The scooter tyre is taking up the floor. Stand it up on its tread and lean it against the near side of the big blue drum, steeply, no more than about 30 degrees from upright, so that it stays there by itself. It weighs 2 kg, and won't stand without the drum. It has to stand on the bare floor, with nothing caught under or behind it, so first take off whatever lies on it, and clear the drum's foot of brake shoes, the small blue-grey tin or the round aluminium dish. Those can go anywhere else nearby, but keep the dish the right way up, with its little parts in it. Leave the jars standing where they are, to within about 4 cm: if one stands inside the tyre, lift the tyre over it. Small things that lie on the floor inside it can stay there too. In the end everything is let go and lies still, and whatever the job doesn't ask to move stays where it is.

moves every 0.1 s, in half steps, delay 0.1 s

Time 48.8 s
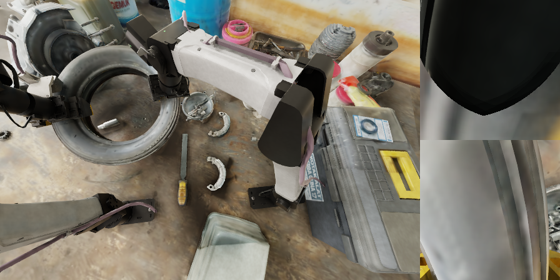C569 R468601331475591532593513533061 L393605312494596527596498527081

R525388538535506516490 L514362569546508518490
R520392535532504516490 L509366563546508518490
R516396527531504515490 L506368559543508519490
R525384535537504517490 L514356569549508520490
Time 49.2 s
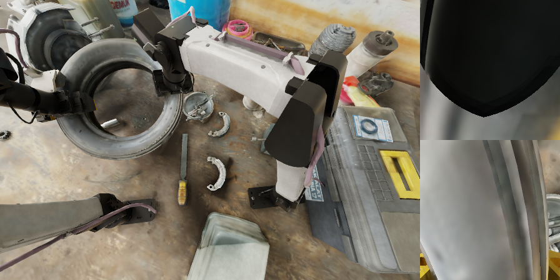C569 R471599334475590537593512534061 L395604316494595531596498526081

R521388533534506518490 L508358565546508521490
R515392524531504515490 L508362558545508520490
R511396517528504516490 L500366548541508517490
R522386531534504518490 L509354563547508519490
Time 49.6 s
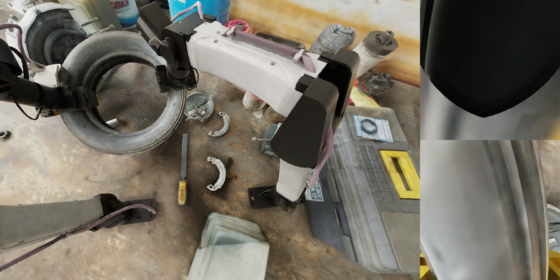C569 R473597337475588540594511534061 L397602319493593535597497526081

R521386530534504518490 L509356563547508519490
R515388524532504516490 L508358558545508520490
R510392514528504516490 L503362547543508519490
R523382530534504518490 L509350563549508520490
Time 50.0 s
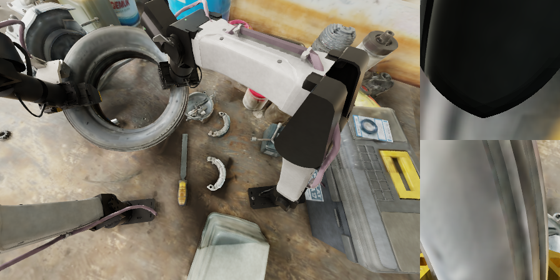C569 R475595340475587543594510534061 L399601322493592538597497525081

R521384530534504518490 L510350562549508520490
R516386523532504516490 L508352558546508521490
R511392512528504516490 L502358544542508520490
R506398509527504518490 L494362539540508519490
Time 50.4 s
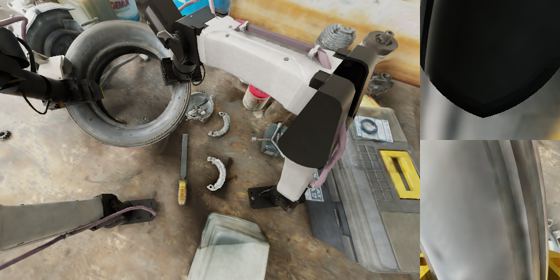C569 R477593343475585547594509534061 L401599325493591541597496525081

R504398508527504518490 L495362537540508519490
R504398508525504516490 L495362537539506521490
R522386524532504516490 L510354557546508521490
R539386540535504516490 L525358574550508519490
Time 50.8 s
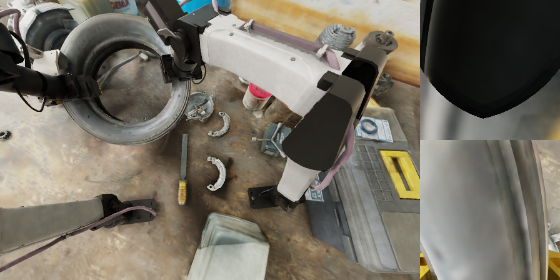C569 R478589344473582551594510534061 L401594327491588546597497524081

R547400548534504513490 L537376582547508516490
R551418546529502510490 L543400576538506511490
R533446526519498508490 L527428549526504508490
R529448529519498508490 L526430551525504509490
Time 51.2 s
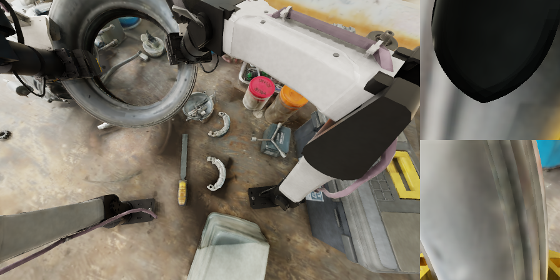C569 R484577351471571564594509532061 L406581338488577562598499521081

R534442536522498507490 L530424560529506510490
R528446530519500508490 L526428555526506508490
R537438534522502507490 L532422564529508507490
R541436539524502507490 L538420570531508508490
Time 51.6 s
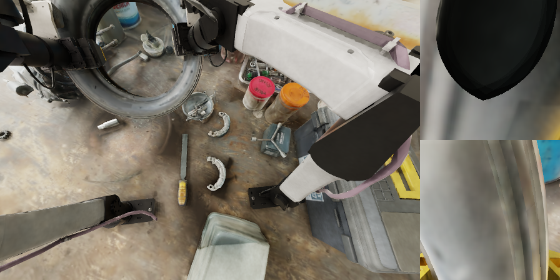C569 R488573357470564570594508533061 L411575344486571569598499521081

R534446532522500507490 L529430562526508508490
R538442532523502505490 L535428564529508507490
R541436536524502507490 L537420567531508508490
R532442531523500505490 L531428559526506508490
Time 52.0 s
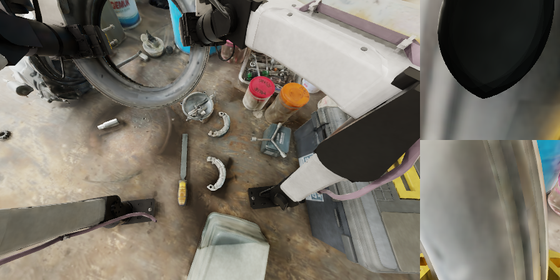C569 R493568362470558576595507532061 L415571351486565575598499520081

R540438534524500507490 L536422562529506507490
R542436537527500506490 L541418565532508509490
R535442530523500505490 L532426557529506507490
R541440532523500505490 L539426561529508507490
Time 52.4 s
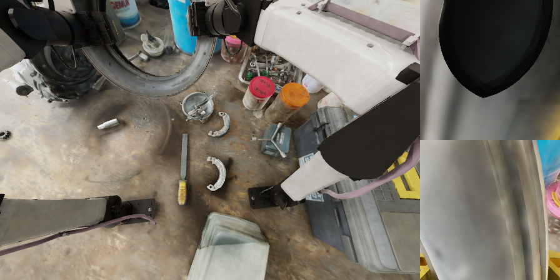C569 R499563370471549582595505531061 L421565360486556582598499518081

R546442535524500507490 L544424565531508508490
R538444530524500507490 L536426557528506509490
R544448531524500507490 L543428559528506509490
R546452535524500507490 L545430563531506508490
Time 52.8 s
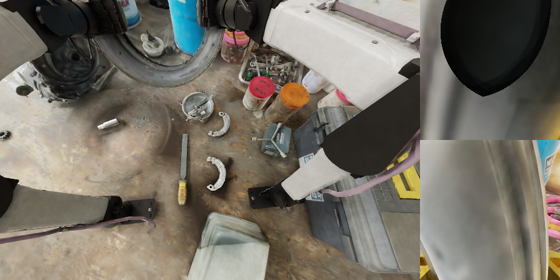C569 R505560376472542587596504529061 L427562368487549586599499515081

R539452528523500505490 L539434554529506507490
R545458530523500505490 L545442556529506507490
R547470531523500505490 L549448561528508509490
R538472525518498505490 L538450551523506508490
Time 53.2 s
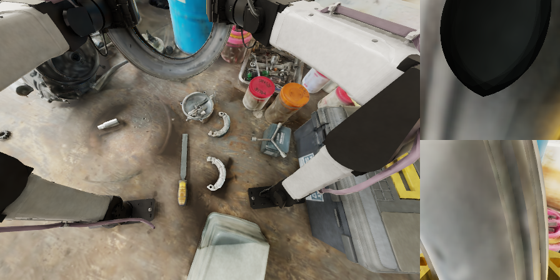C569 R513558382474533591596502527061 L434559376489540591599499513081

R543484526516498505490 L545462551522506507490
R545496527517498507490 L547468552523506508490
R533490522516498505490 L537464546521506509490
R533502519511496505490 L536478540516506508490
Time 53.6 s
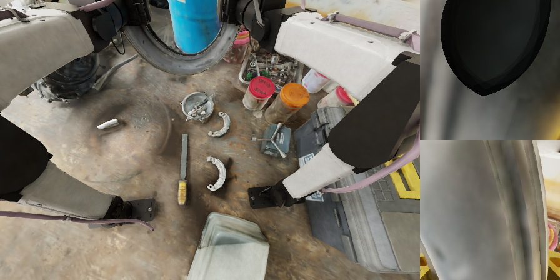C569 R521559386478526594597501523061 L443560384492534594600498509081

R524510518510496507490 L529484533516504508490
R526512519510496507490 L529484536516504508490
R516506515508494505490 L520480528513502509490
R510508514506494506490 L513482523511502509490
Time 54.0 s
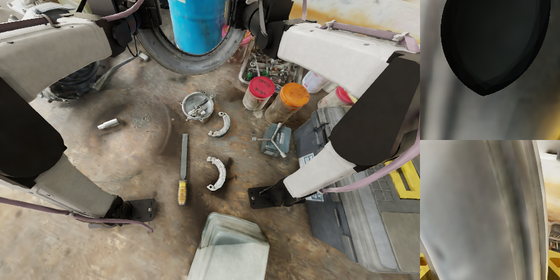C569 R527563388480524595598500520061 L449564387495532595600498506081

R506506513506494506490 L509478523513502509490
R506504513506494506490 L509476523513502509490
R506506513506494506490 L508478520512502508490
R504508512506494506490 L508480520511500509490
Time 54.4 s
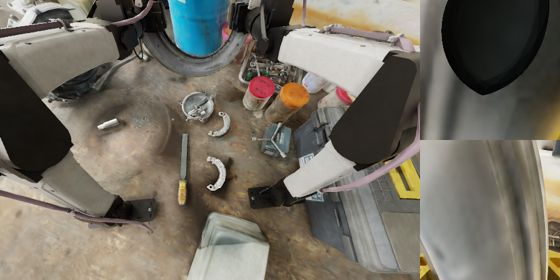C569 R530565388482524595598500519061 L451567389496531595600498505081

R504508512506494506490 L507478519511500509490
R503506514506494506490 L506478520511500509490
R503504514506492506490 L506476520512500508490
R498498513506492506490 L502470518513500509490
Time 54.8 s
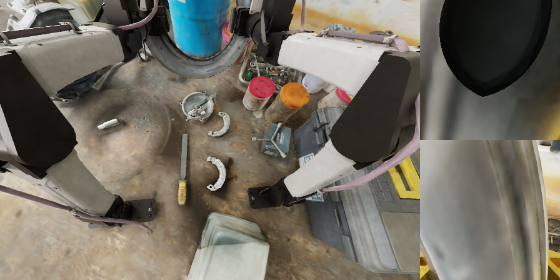C569 R531568389483525595598500518061 L453570390497532595600498504081

R498494511507492507490 L501466517513500509490
R495490511507492507490 L497460515513500509490
R493488510507492507490 L496460514513500509490
R493488510506492506490 L496460514513500509490
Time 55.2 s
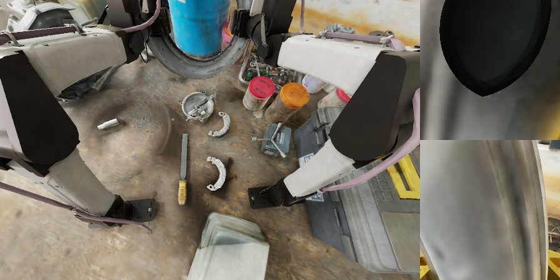C569 R532569389483524595598500518061 L454571390497532595600498503081

R493488510506492506490 L496460514513500509490
R493490507506492506490 L495464511512500508490
R492492504504492505490 L496470507507500507490
R489496502501492503490 L495478504506500506490
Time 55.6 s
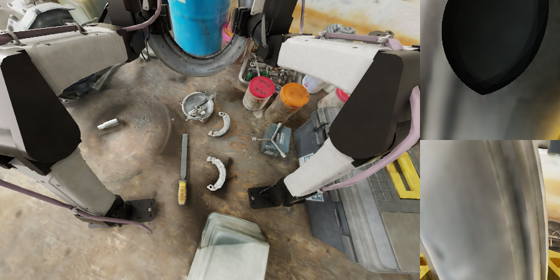C569 R533568390482521596598501518061 L454568392497529596600500503081

R490500501499492502490 L496486502
R488500500500492500490 L499494502
R488498500500494500490 L497496501
R488496500501494498490
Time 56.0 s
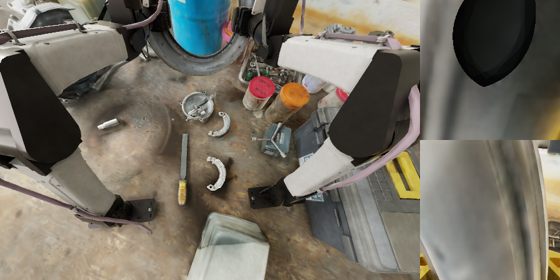C569 R533568390482521596598503518061 L455566392496527596600502504081

R489494498501494498490
R489494498501494498490
R489494498501494498490
R489514510501494498490 L500518512
R490536519501494498490 L500540522
R490556527499494497490 L500560529
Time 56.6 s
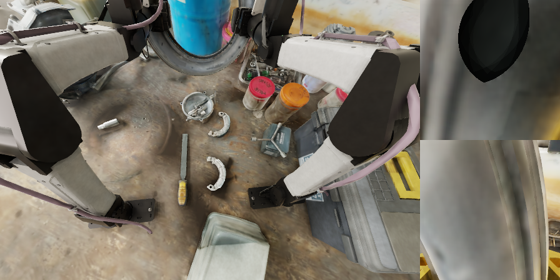C569 R533569390482521596598504518061 L455566392496527596600503504081

R489570528498494496490 L499576531
R488568526498494496490 L499574528
R490554522 L498560525
R492536516 L497542519
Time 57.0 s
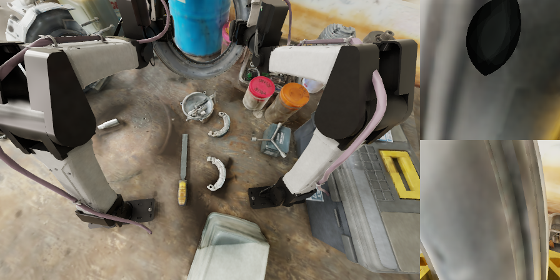C569 R533581396481522596598504518061 L455578397495527596600503504081

R491512511504496498490 L498518513
R490504508507496497490 L498508511
R490500508507496497490 L498506511
R489502510507496497490 L496508509
